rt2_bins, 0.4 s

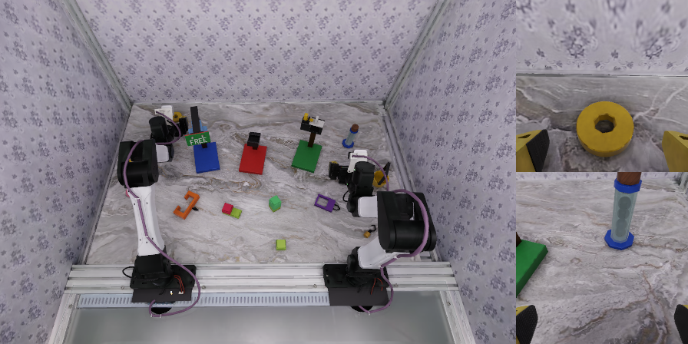R 379 -331 70, 89 -9 -45, -8 -100 4, 93. L 633 361 38, 96 2 -29, 2 -100 0, 78. Camera -169 -1 957, 50 0 -86, 0 -100 -1

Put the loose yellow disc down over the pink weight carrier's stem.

0 128 128 128 128 128 128 0 128 128 128 128 128 128 43
